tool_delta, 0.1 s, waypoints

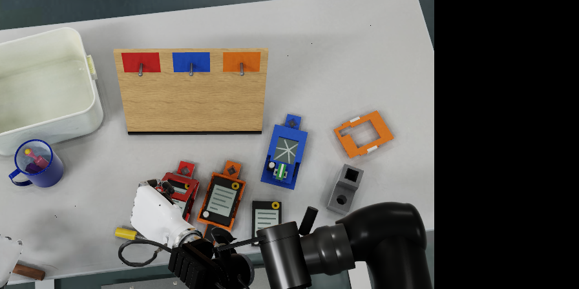R -95 1017 252, 4 99 16, -97 0 26, 0, tips -61 130 171, -70 155 189, -67 123 143, -86 121 132, -107 126 124. L -386 1076 159, 0 100 0, 25 0 97, 34, tips 29 111 191, 33 180 200, 40 128 150, 61 130 141, 81 136 135. Camera 1117, 0 94 35, 100 0 0

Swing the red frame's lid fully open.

R433496481499500500500 L500500499500500500506t500501500i500500500r500500500
